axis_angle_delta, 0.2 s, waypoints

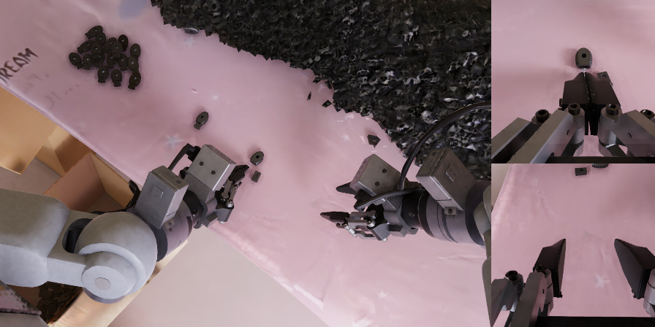R 501 -113 39, -5 71 -71, 100 8 0, 46. L 480 28 14, 84 -5 -54, -6 -100 0, 4. Camera 88 -255 973, 37 27 -89, 58 -81 0

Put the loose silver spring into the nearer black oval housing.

right position: 0.0 0.0 0.0; rotation: 0.82 -0.56 0.14 0.1; gripper: 4.6
left position: -0.2 0.0 -0.2; rotation: -0.01 0.22 -0.98 0.3; gripper: 0.2
